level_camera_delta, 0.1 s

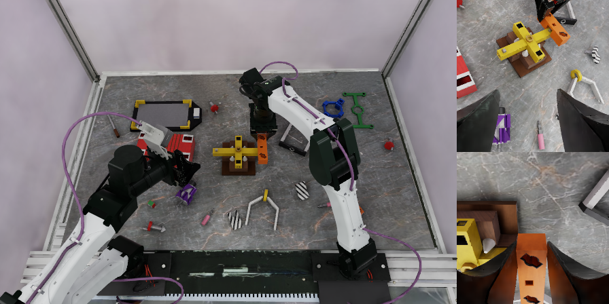R 83 879 573, 1 97 25, 100 -1 0, 29. L -131 744 407, 62 32 72, 78 -28 -56, 59. Camera 956, -3 86 50, 100 3 0

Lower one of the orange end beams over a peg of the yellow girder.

R499488502503500502486 L500500500500500500501
